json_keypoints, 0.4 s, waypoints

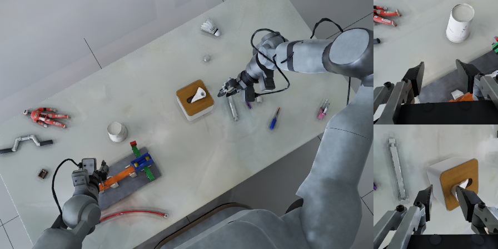R 446 -316 149, 13 46 -88, 22 85 47, 37. L 443 197 137, 53 -17 -83, -37 -93 -5, 47. Camera 143 0 1365, 21 -12 -97, -48 -88 0
{"right": {"points": [430.6, -370.8, 254.3, 440.2, -340.2, 135.2, 452.5, -291.9, 162.1]}, "left": {"points": [379.0, 217.1, 236.3, 430.2, 165.7, 135.1, 455.0, 227.8, 138.2]}}

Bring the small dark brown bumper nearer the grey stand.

{"right": {"points": [443.3, -370.5, 204.9, 442.9, -395.1, 84.2, 457.4, -341.4, 86.0]}, "left": {"points": [458.8, 381.4, 228.5, 470.6, 330.6, 115.3, 517.8, 378.6, 118.7]}}
